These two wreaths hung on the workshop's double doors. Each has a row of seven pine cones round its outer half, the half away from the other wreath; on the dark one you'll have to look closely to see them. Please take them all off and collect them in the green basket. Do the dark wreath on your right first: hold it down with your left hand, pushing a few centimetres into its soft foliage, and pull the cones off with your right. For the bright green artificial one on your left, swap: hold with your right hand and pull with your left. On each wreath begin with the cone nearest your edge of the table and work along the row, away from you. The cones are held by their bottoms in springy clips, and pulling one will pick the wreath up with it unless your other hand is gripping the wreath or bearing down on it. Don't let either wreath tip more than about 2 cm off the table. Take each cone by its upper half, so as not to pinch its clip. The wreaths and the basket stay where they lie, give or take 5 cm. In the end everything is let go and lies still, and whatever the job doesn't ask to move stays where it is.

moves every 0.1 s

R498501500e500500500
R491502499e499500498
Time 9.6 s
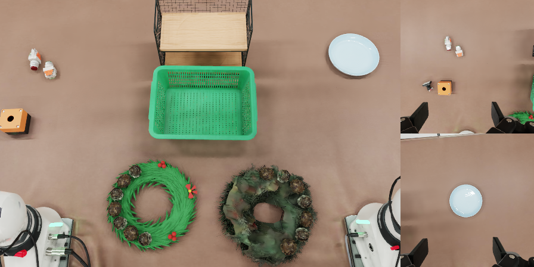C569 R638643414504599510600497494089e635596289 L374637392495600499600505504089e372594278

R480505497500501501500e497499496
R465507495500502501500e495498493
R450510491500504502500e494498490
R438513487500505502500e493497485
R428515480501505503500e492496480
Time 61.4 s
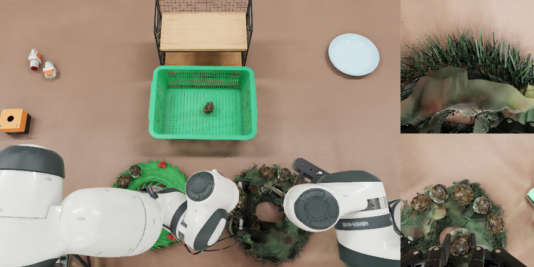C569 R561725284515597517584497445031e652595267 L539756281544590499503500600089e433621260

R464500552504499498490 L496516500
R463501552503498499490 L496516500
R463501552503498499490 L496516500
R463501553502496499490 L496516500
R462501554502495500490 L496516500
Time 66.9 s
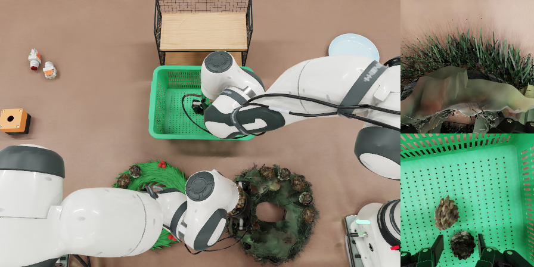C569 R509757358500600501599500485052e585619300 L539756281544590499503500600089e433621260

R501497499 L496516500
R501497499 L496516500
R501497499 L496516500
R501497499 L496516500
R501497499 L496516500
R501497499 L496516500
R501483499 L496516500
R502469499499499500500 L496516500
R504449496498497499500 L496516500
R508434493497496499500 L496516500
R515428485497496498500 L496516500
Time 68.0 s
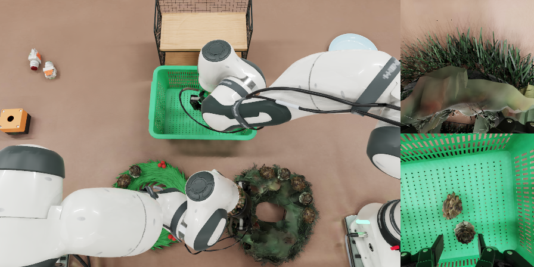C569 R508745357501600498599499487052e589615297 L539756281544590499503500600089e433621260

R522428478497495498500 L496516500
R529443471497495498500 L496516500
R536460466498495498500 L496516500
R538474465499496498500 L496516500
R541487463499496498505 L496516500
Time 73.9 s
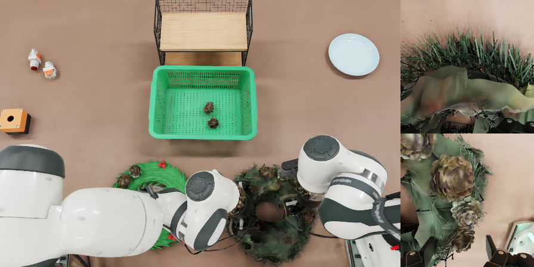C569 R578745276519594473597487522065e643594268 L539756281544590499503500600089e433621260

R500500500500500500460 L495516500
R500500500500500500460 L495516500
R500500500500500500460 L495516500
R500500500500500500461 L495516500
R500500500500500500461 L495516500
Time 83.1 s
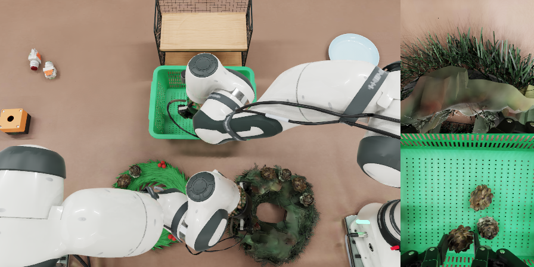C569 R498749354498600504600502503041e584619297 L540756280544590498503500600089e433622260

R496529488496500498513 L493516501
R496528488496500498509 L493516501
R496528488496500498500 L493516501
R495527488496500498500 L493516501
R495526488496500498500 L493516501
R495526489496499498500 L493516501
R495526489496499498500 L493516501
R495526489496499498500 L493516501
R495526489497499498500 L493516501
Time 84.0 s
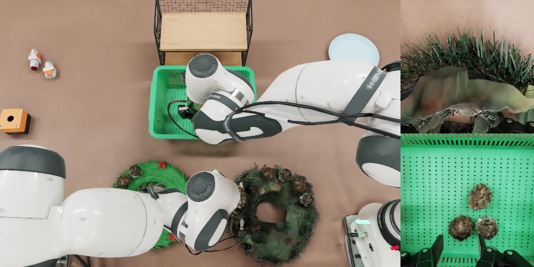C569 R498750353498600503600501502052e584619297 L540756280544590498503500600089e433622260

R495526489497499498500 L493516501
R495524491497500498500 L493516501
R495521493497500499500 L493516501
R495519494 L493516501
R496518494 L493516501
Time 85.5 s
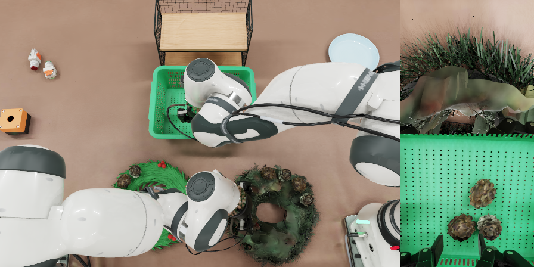C569 R498754352500600502600500503052e582621298 L540756280544590498503500600089e433622260

R497510495 L493516501
R497510495 L493516501
R497511495 L493516501
R497511495 L493516501
R497511495 L493516501
R497511495 L493516501
R497511495 L493516501
R497510495 L493516501
R498507497 L493516501
R498504499 L493516501
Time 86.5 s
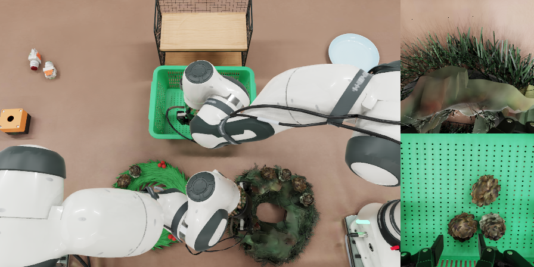C569 R497756351500600501600500503052e581622298 L540756280544590498503500600089e433622260

R499500500 L493516501
L493516501
R501497499 L493516501
R501497499 L493516501
R501498499 L493516501
R501498499 L493516501
R501498499 L493516501
R502483499 L493516501
R502468499 L493516501
R505447496 L493516501
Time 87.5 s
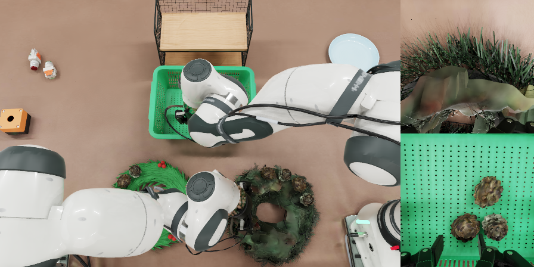C569 R496754351500600500600500502052e581622298 L540756280544590498503500600089e433622260

R510429492500498500500 L493516501
R522421484499496499500 L493516501
R532421478498493498500 L493516501
R543439471498491498500 L493516501
R550457467498491497500 L493516501
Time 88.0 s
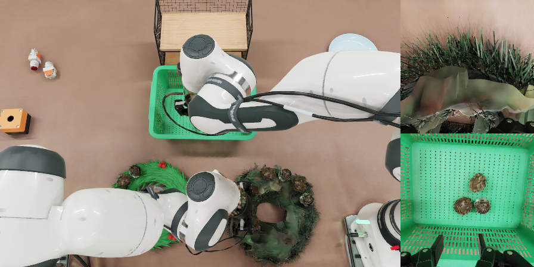C569 R499730347501600497600499506052e592611293 L540756280544590498503500600089e433622260

R552472466498491497500 L493516501
R554485465498491497506 L493516501
R554492465498490498506 L493516501
R555496466498490498506 L493516501
R555497465498490498500 L493516501
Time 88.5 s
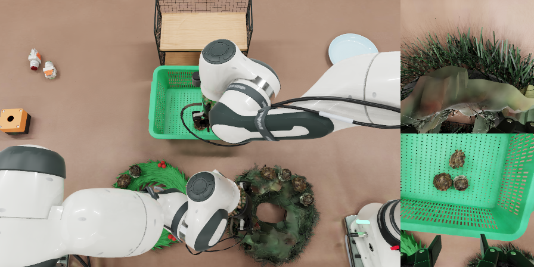C569 R513726336505600492599496515058e603603287 L540756280544590498503500600089e433622260

R554497465498490499500 L493516501
R553497465498490499500 L493516501
R553497465498490499506 L493516501
R553498465497490500506 L493516501
R552498465497490500506 L493516501
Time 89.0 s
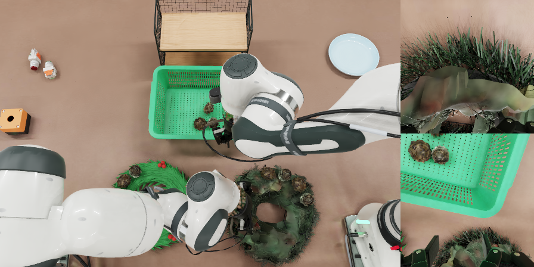C569 R528727325510599489596493526064e612598282 L540756280544590498503500600089e433622260

R552498465497491500500 L493516501
R552498463497491500500 L493516501
R551497463497491500500 L493516501
R551497462497491501505 L493516501
R551497461496491501505 L493516501
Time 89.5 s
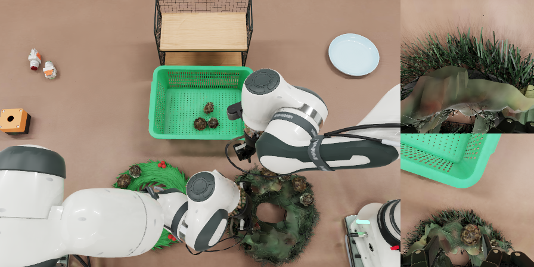C569 R543729314515598486593491536066e622595277 L540756280544590498503500600089e433622260

R551497461496491501505 L493516501
R551498460496492501500 L493516501
R550498460497492501500 L493516501
R549499459497492501500 L493516501
R548500459497492501506 L493516501
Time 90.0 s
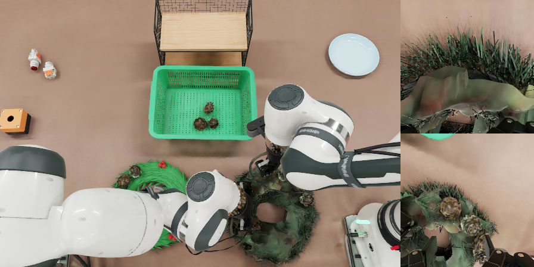C569 R559730303519597483589490544069e633594271 L540756280544590498503500600089e433622260

R548502459497493502506 L493516501
R547503460498493502506 L493516501
R545510462499495503500 L493516501
R540515465499496503500 L493516501
R534518469500497504500 L493516501
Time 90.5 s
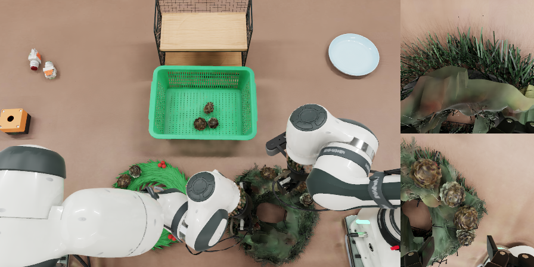C569 R573733292522596481587489548075e644594266 L540756280544590498503500600089e433622260

R527517475500498505500 L493516501
R518518482500498505500 L493516501
R511517487500498505500 L493516501
R506515490500498504500 L493516501
R504514492500498504500 L493516501
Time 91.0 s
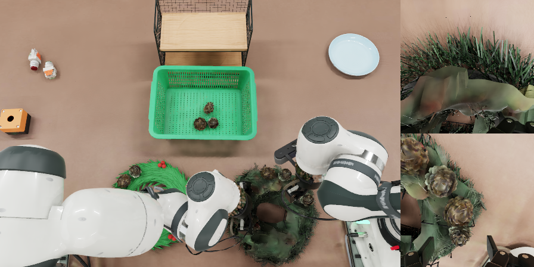C569 R577739289520596481587491548075e646594266 L540756280544590498503500600089e433622260

R504515492500498503500 L493516501
R504516492500498502500 L493516501
R504517492 L493516501
R504517492 L493516501
R504515493 L493516501
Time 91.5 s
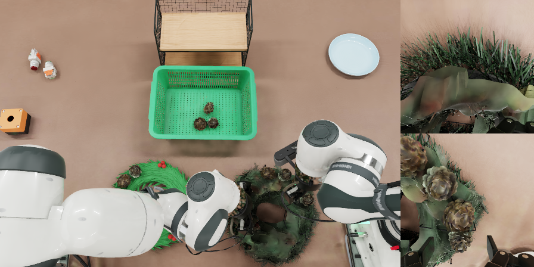C569 R577742289520596482587491548075e644594267 L540756280544590498503500600089e433622260

R504512493 L493516501
R504509493 L493516501
R503507493499498502500 L493516501
R503505493499498502500 L493516501
R503505494 L493516501
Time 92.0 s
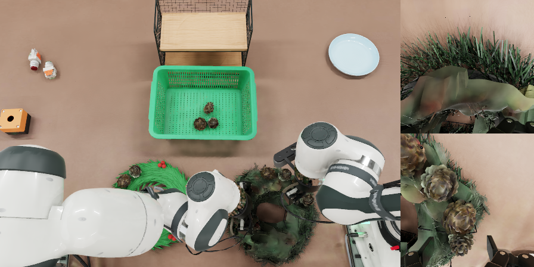C569 R577743288520596482587491549075e642594268 L540756280544590498503500600089e433622260

R503504495 L493516501
R503504495 L493516501
R504504495 L493516501
R504504495 L493516501
R504504495 L493516501
R503504495 L493516501
R503504495 L493516501
R503503496 L493516501
R503502497 L493516501
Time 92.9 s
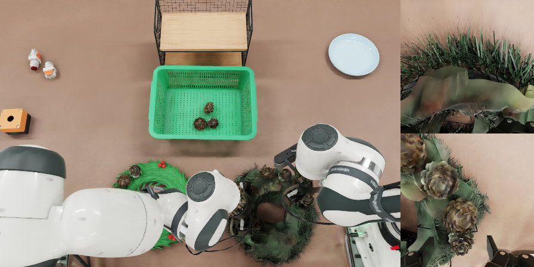C569 R578744288520596482587492549075e642594268 L540756280544590498503500600089e433622260

R502502498 L493516501
R502502498 L493516501
R502502498 L493516501
R502502498 L493516501
R502502498 L493516501
R502502498 L493516501
R502501499 L493516501
L493516501
L493516501
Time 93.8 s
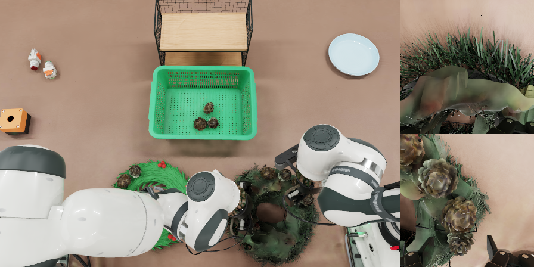C569 R578745287519596481587492549075e642594268 L540756280544590498503500600089e433622260

L493516501
L493516501
R500499499500500501460 L493516501
R500499499500500501460 L493516501
R500499499500500501460 L493516501
R500499500500500500460 L493516501
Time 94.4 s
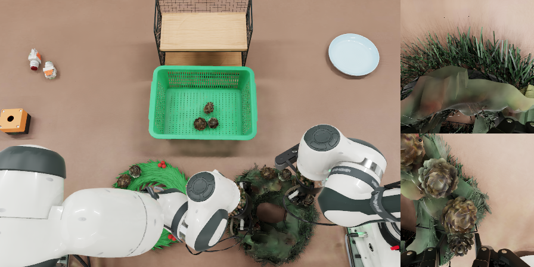C569 R578745287519596481587493550039e642594268 L540756280544590498503500600089e433622260

R500498500500500500460 L493516501
R500498500500500500465 L493516501
R500498500500500500468 L493516501
R500498500500500500468 L493516501
R500498500500500500468 L493516501
L493516501
L493516501
L493516501
L493516501
R501495500 L493516501
R501491500 L493516501
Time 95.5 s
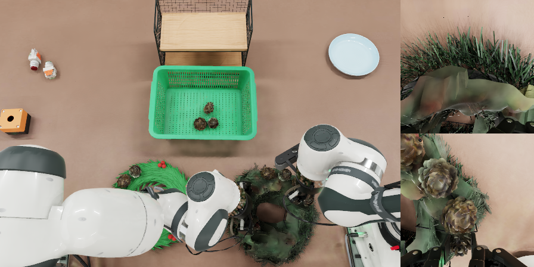C569 R578745287519596481587493550032e642594268 L540756280544590498503500600089e433622260

R502487499 L493516501
R501484500 L493516501
R501486500 L493516501
R502489500 L493516501
R502491501 L492517502500500503500
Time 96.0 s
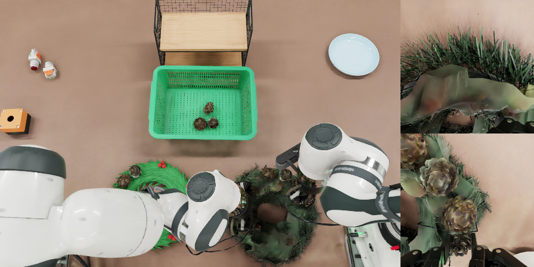C569 R579742287519596481586493550032e645594267 L540756280545589498503500600089e433622260

R501492501 L491517502500500503500
R501493502 L491517502500499503500
R501494502 L491518502500499503500
R501495502 L491518502500499503500
R501495502 L491516502500499503500
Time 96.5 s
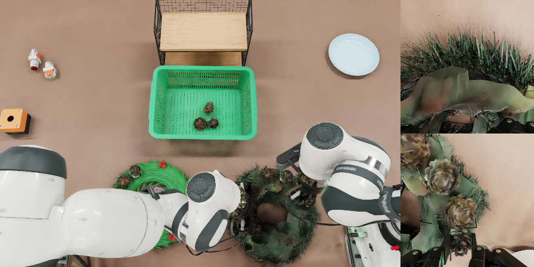C569 R578741286518596481586494550032e647594266 L540756280545589498503500600089e433622260

R501497503 L491516502500499503500
R502499503 L491516502500500503500
R502500503 L491516502500500503500
R503500502 L491516502500500503500
R503500502 L491516502500500503500
R502500502 L491516502500500503500
R502500503 L491516502500500503500
R502500503 L491516502500500503500
R502500503 L491516502500500503500
R502500503 L491516502500500503500
R502486503501501500490 L491516502500500503500
R502471504502502500490 L491516502500500503500
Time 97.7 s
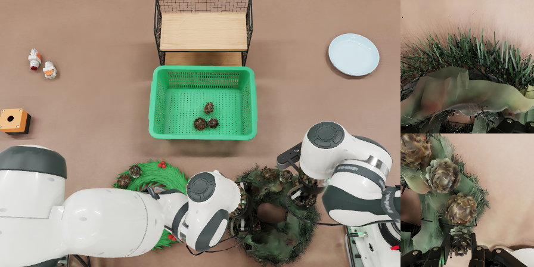C569 R579740286519596480586494550032e649595265 L540756280545589498503500600089e433622260

R498453513503504501490 L491516502500500503500
R494439523505506502490 L491516502500500503500
R492445536506507502490 L491516502500500503500
R491456545507507502490 L491516502500500503500
R492471547506507501490 L491516502500500503500
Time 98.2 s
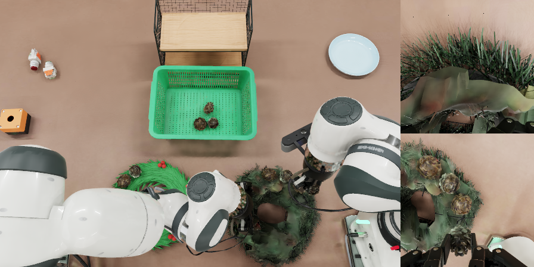C569 R575721293513597481589497545032e662599259 L540756280545589498503500600089e433622260

R491485550505507499490 L491516502500500503500
R489494553505507498490 L491516502500500503500
R487500554505506497490 L491516502500500503500
R481505555504506496490 L491516502500500503500
R475509556504506496490 L491516502500500503500
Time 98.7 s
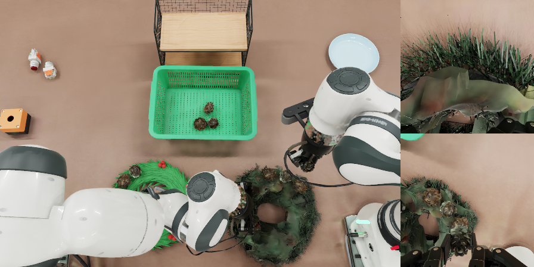C569 R571715307508598484593499537032e659598260 L540756280545589498503500600089e433622260

R472512556504505496490 L491516502500500503500
R468513555504505496490 L491516502500500503500
R465514553505506496490 L491516502500500503500
R464513551505506497490 L491516502500500503500
R461513548505506497490 L491516502500500503500
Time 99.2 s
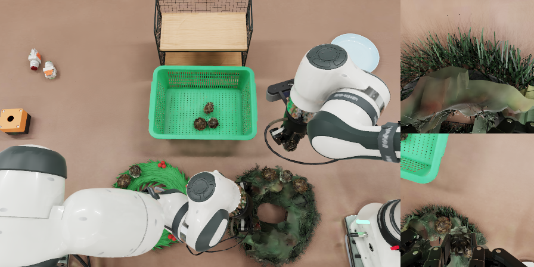C569 R560715322505599487595499530032e645594268 L540756280545589498503500600089e433622260

R459513545505507497490 L491516502500500503500
R458514542504507497490 L491516502500500503500
R455514540504507497490 L491516502500500503500
R452515537504507498490 L491516502500500503500
R450516534503507498490 L491516502500500503500
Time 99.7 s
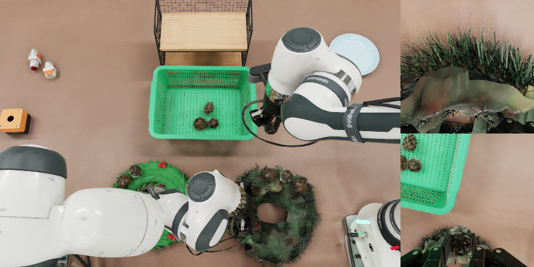C569 R548714335504600492597498523032e632594275 L540756280545589498503500600089e433622260

R447520531503507499490 L491516502500500503500
R445523528503507499490 L491516502500500503500
R445526526503507500490 L491516502500500503500
R447535524502507500490 L491516502500500503500
R449542522502507500490 L491516502500500503500
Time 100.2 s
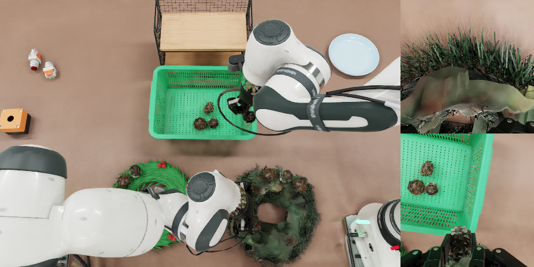C569 R533717344502600497599499515032e619597282 L540756280545589498503500600089e433622260

R452547521501507500490 L491516502500500503500
R456553518502506501490 L491516502500500503500
R460558517502506501490 L491516502500500503500
R463560515502506502490 L491516502500500503500
R470563511502506502490 L491516502500500503500
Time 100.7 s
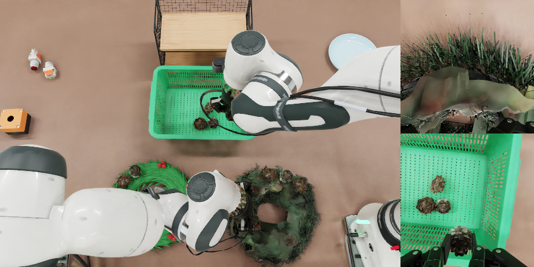C569 R522730350499600500600501509032e606602289 L540756280545589498503500600089e433622260

R475564508502506502490 L491516502500500503500
R480561505501506501490 L491516502500500503500
R484552502500505501490 L491516502500500503500
R486546500500504501490 L491516502500500503500
R488541499 L491516502500500503500
